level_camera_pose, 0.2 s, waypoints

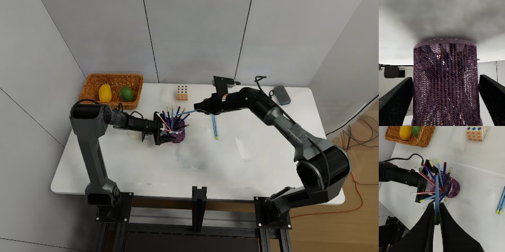R 32 662 493, -62 70 36, 78 49 39, 6. L -91 863 520, 86 49 11, -13 2 99, 84. Camera 916, -1 85 53, 100 1 0
R508665373438570536578549539006 L477716380586549511487502599084

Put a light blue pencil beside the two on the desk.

R528690386477556580597519514002 L477716380586549511487502599078
